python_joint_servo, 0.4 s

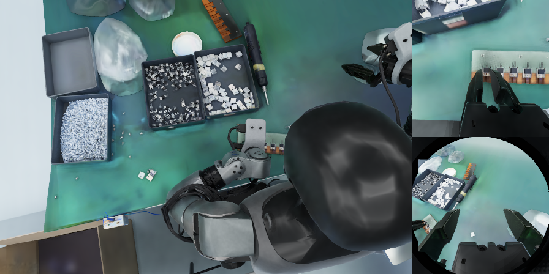R joints -31 -45 -31 -22 -10 78 80, 309 -260 207, 72 37 -59, 41 -91 -6, 82. L joints -34 28 -59 -26 -89 34 84, 194 7 19, 49 -13 -86, -27 -96 -1, 14. Camera 38 160 756, 26 -5 -96, -19 -98 0
right.servo_j([-0.543, -0.779, -0.533, -0.386, -0.168, 1.361, 1.404])
right.gripper.move(0.082)
left.servo_j([-0.594, 0.480, -1.025, -0.457, -1.558, 0.590, 1.471])
left.gripper.move(0.014)

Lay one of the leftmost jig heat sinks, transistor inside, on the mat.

left.servo_j([-0.622, 0.472, -1.007, -0.469, -1.616, 0.607, 1.514])
left.gripper.move(0.011)
